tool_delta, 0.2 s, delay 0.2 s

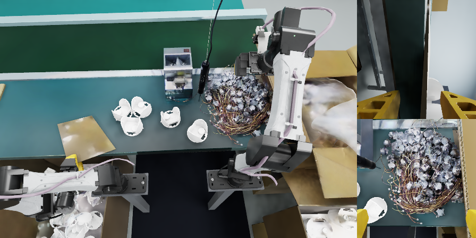R 248 544 489, -2 88 48, 100 1 3, 94. L -433 866 297, -3 9 100, -1 -100 9, 37. Camera 865, -1 87 49, 100 1 0

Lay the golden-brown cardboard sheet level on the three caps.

R500500500500500500501 L502504503500500501487
